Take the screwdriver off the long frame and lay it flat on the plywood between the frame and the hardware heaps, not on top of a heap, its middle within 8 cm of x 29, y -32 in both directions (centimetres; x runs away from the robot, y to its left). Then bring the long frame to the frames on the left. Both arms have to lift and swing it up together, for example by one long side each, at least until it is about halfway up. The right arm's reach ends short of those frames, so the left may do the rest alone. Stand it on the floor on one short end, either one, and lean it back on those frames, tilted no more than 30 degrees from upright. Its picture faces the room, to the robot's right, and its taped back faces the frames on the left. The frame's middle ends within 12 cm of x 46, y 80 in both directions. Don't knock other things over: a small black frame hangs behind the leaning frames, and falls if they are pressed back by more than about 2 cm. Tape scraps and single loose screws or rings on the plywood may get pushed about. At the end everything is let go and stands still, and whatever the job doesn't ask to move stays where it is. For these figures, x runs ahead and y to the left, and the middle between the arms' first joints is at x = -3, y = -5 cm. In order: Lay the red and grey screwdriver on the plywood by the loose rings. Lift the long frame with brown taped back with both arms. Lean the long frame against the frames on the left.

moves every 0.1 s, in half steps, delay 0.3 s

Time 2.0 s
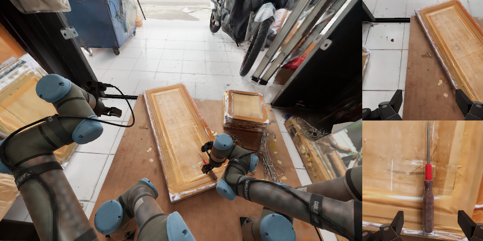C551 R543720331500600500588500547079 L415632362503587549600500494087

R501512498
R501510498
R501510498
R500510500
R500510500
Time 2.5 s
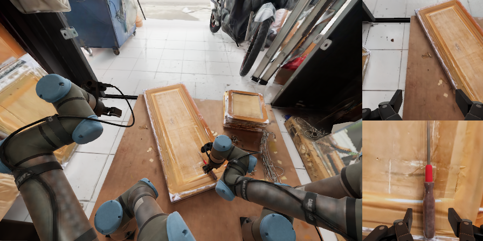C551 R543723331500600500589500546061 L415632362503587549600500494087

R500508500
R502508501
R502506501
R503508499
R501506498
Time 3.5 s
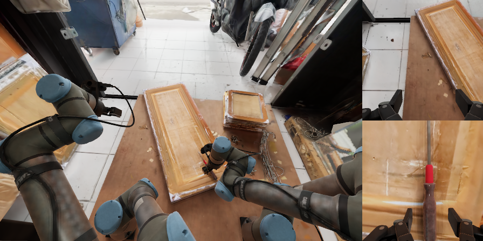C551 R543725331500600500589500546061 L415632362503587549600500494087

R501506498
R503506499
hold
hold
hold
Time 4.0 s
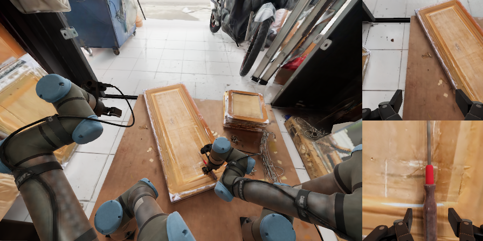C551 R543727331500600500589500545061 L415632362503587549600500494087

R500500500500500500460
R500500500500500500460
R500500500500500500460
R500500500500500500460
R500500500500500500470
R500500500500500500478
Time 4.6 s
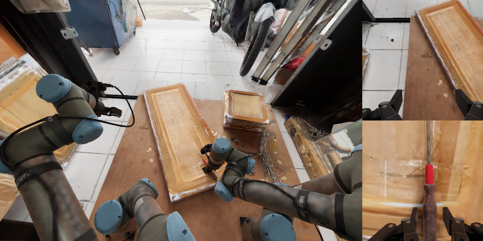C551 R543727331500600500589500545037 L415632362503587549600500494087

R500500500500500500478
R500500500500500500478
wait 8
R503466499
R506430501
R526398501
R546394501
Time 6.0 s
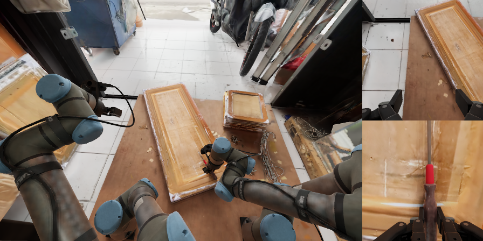C551 R543727331500600500589500545022 L415632362503587549600500494087

R538430500
R514470502
R498500499
hold
hold
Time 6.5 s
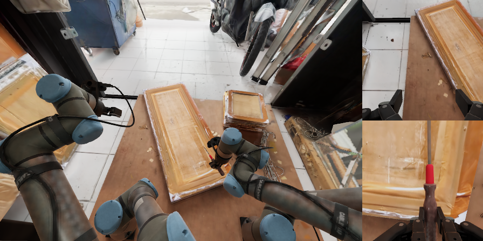C551 R549708331500600500589500545022 L415632362503587549600500494087

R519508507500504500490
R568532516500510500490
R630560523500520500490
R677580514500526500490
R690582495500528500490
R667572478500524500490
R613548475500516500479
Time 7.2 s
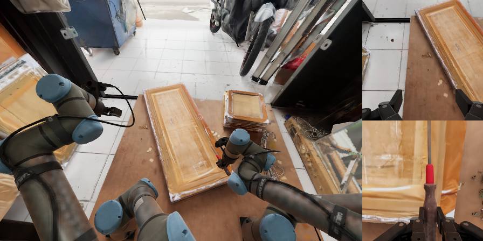C551 R560713333500600500592500540022 L415632362503587549600500494087

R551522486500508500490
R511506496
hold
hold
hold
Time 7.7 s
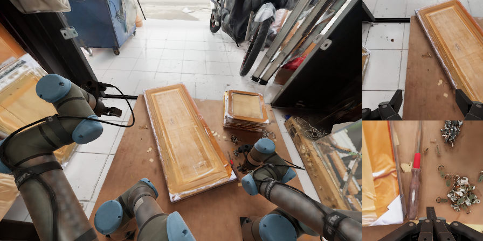C551 R592727331500600500597500524000 L415632362503587549600500494087

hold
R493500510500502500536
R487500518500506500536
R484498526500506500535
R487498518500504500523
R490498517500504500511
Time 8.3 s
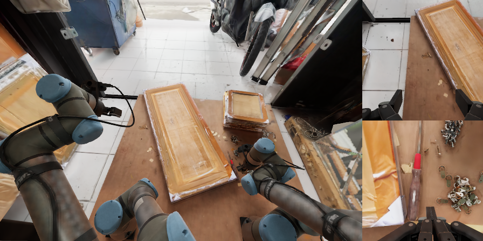C551 R592727331500600500597500524001 L415632362503587549600500494087

R488498516
R487498518500504500500
R488498516500504500500
R491500515
R491500515500504500500
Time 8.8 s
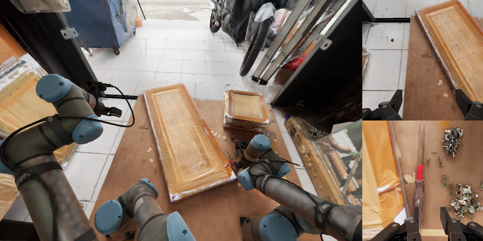C551 R588727336500600500598500519036 L415632362503587549600500494087

R491500514
R492498512
R494498508500502500500
R494498508
R494500508
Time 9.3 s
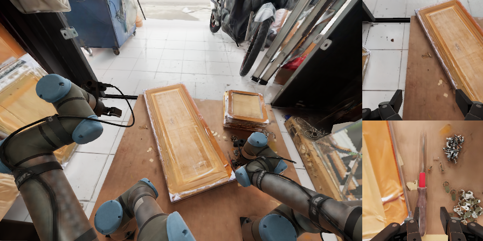C551 R587727339500600500599500517036 L415632362503587549600500494087

R494500508500502500500
R495498506
R495498506
R497498507
R497500505500502500500
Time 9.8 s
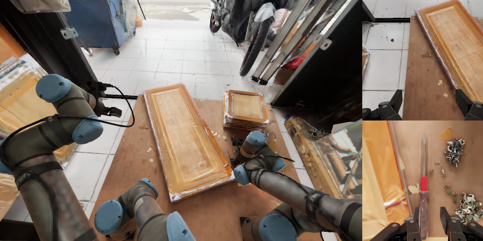C551 R585727340500600500599500515036 L415632362503587549600500494087

R497500505
R496500505
R495498506
R495498506
R497498505500502500500
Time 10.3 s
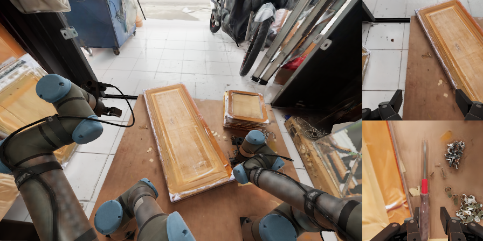C551 R585727342500600500599500514036 L415632362503587549600500494087

R497500505
R497500505
R496500505
R496498505
R497498505
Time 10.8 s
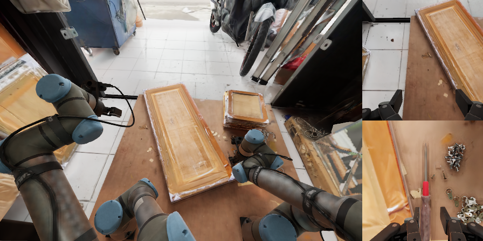C551 R584727343500600500599500513036 L415632362503587549600500494087

R499500502
hold
hold
hold
R500502500
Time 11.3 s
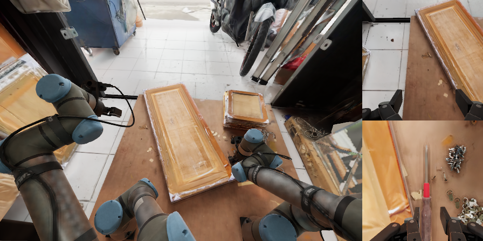C551 R583727343500600500599500513036 L415632362503587549600500494087

R502504501
R502506501
R502506501
R502506501
R502506501
R502504501
R502504501
R502506501
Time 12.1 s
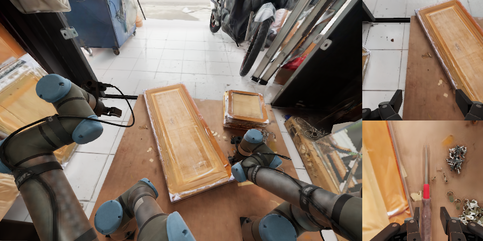C551 R583728344500600500599500513036 L415632362503587549600500494087

R500506500
R500506500
R500506500
R500506500
R501506498
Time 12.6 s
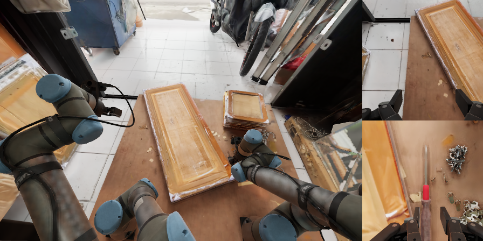C551 R584729344500600500599500513036 L415632362503587549600500494087

R501506498
R500506500
R500506500
R500506500
R500506500
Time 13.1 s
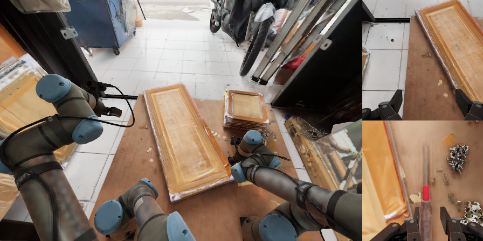C551 R584730344500600500599500513036 L415632362503587549600500494087

R500506500
R500506500
R501506498
R501506498
R500506500
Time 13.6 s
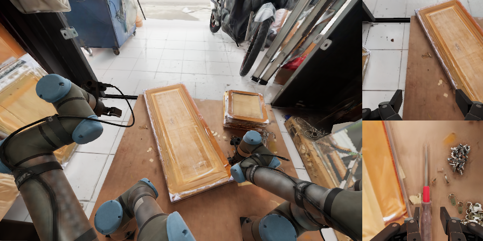C551 R584732344500600500599500513036 L415632362503587549600500494087

R500506500
R500506500
R500506500
R500506500
R500506500
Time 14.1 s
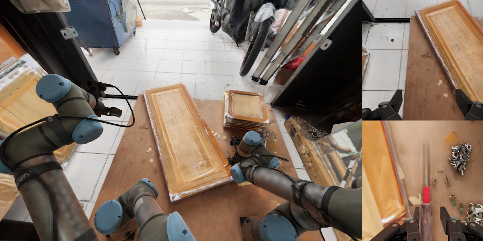C551 R584733344500600500599500513036 L415632362503587549600500494087

R501506498
R501506498
R501506498
R500506500
R500506500
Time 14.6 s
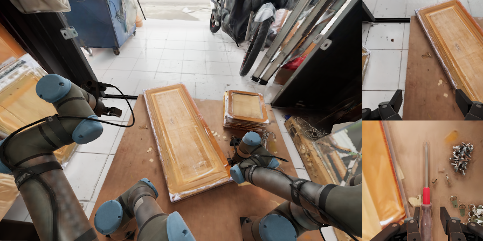C551 R584734344500600500599500513036 L415632362503587549600500494087

R500506500
R500506500
R500506500
R500506500
R501506498
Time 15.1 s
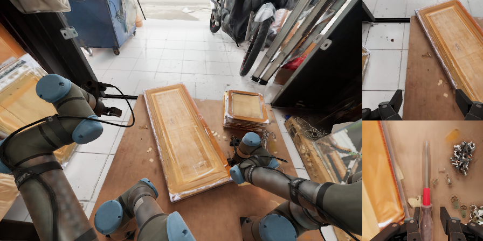C551 R584735344500600500599500513036 L415632362503587549600500494087

R501506498
R500506500
R500506500
R500504500
hold
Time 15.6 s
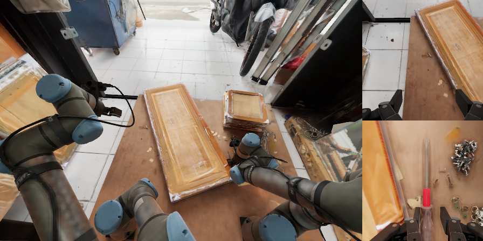C551 R584736344500600500599500513036 L415632362503587549600500494087

hold
hold
R500502500499502502463
R500500500499502502463
R500500500500502500465
R499498502500500500480
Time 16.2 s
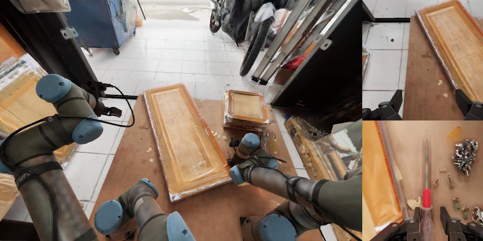C551 R584737344500600500599500513036 L415632362503587549600500494087

R502500501500500500480
R500500500500500500480
hold
hold
hold
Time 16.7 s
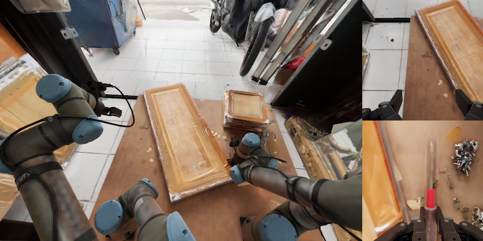C551 R584737344500600500599500513020 L415632362503587549600500494087

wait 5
R503488499
R504476495
R510468487500492500490
R513470482500486500490
R514482480500484500490
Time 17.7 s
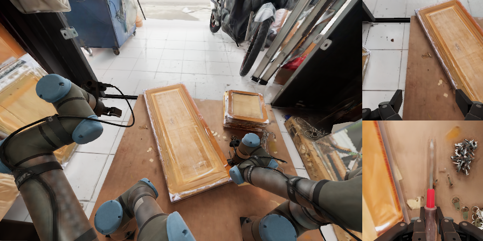C551 R584737344500600500599500512020 L415632362503587549600500494087

R513496482500486500490
R512504484500488500490
R510502487500488500490
R510500489500490500490
R506502492500492500490
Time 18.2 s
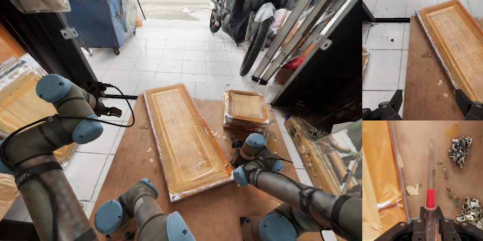C551 R586732340500600500598500521020 L415632362503587549600500494087

R505506494
R501508498
R501510498
R501510498
R501508498
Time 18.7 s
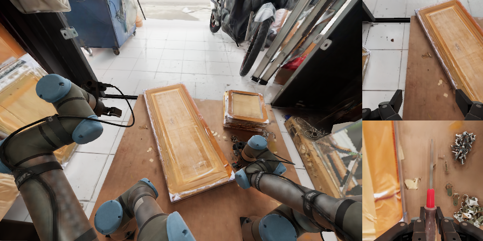C551 R588732338500600500596500528020 L415632362503587549600500494087

R500508500
R500508500
R500508500
R501506498
R501506498
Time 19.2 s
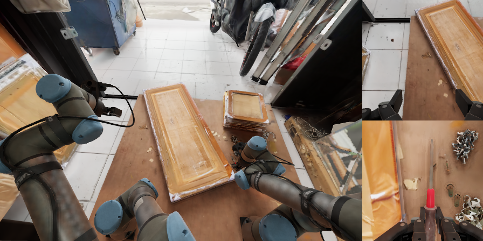C551 R588734338500600500596500528020 L415632362503587549600500494087

R501506498
R500506500
R500506500
R500506500
R500506500
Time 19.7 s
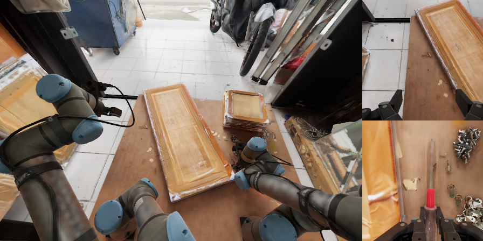C551 R588735337500600500596500528020 L415632362503587549600500494087

R500506500
R500506500
R500504500
hold
hold
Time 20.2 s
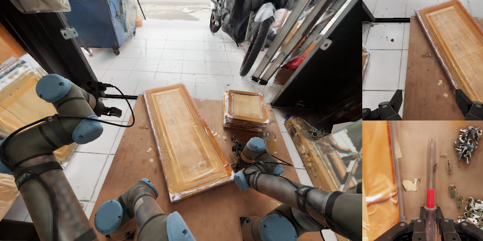C551 R588737338500600500596500528020 L415632362503587549600500494087

hold
R500500500500498500526
R502500501500498500526
R502500501500498500526
R500500500500500500517
R500500500500500500505
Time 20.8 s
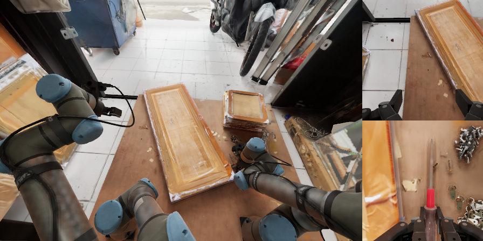C551 R588737338500600500596500529024 L415632362503587549600500494087

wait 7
R500498500
R500496500
R500476500
R500458500
R499422502
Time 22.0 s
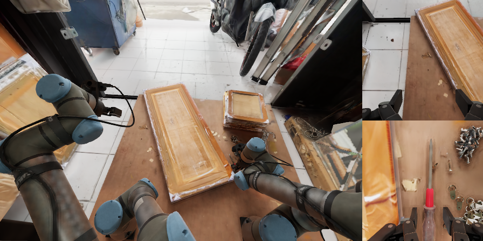C551 R588737338500600500596500529045 L415632362503587549600500494087

R500400500
R499424502
R500468500
hold
hold
